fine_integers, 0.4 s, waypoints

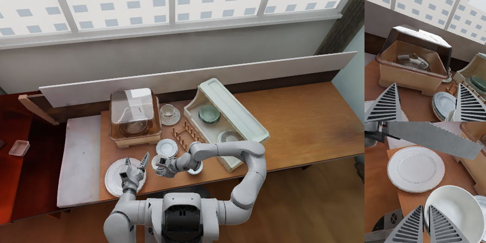R 302 132 157, 17 51 -84, 98 -19 8, 12. L 362 248 233, 94 -3 -34, 9 -94 33, 119. Camera -164 23 1414, 55 -2 -84, 0 -100 3
30250,13177,15700,-21056,-17818,-6882,1176,36247,24756,23295,23715,3953,16590,11865

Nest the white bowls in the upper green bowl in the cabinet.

46214,8886,18164,-25251,-13744,-7615,0,36247,24756,23296,23715,3953,16590,11865
